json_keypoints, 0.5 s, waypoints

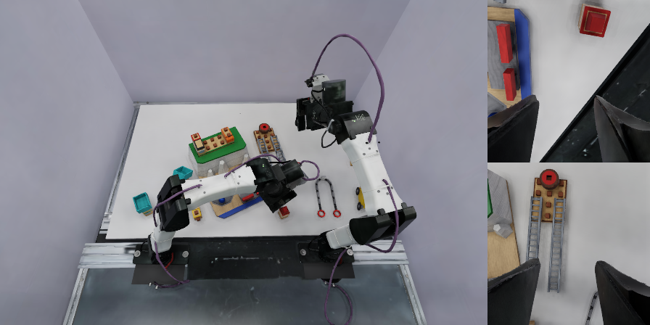R 367 -209 325, 77 21 -61, 26 -97 0, 52. L 152 -95 139, 18 -30 -94, -85 -53 1, 56. Camera -173 14 950, 51 -2 -86, -1 -100 1
{"right": {"points": [275.0, -233.8, 397.2, 358.0, -174.5, 324.5, 376.6, -243.7, 324.5]}, "left": {"points": [131.0, -59.2, 251.4, 120.2, -114.6, 139.0, 184.5, -74.9, 138.6]}}

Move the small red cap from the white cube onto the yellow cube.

{"right": {"points": [276.4, -235.6, 399.5, 361.2, -177.0, 328.3, 378.8, -246.6, 328.2]}, "left": {"points": [129.9, -93.1, 233.5, 112.0, -147.9, 121.7, 181.2, -118.6, 121.6]}}
